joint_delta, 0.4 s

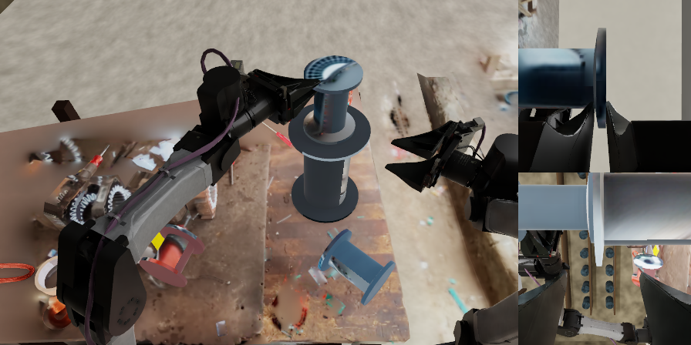R joints -21 84 33 51 -63 90, 352 -267 237, 75 66 0, 0 -1 -100, 71. L joints -36 111 101 9 17 -89, 431 -107 383, 60 -80 -2, 1 -2 100, 11. Camera -118 25 823, 64 -1 -77, -14 -99 -10

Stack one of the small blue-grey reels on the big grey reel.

R500500500500500500501 L500493503502499498489
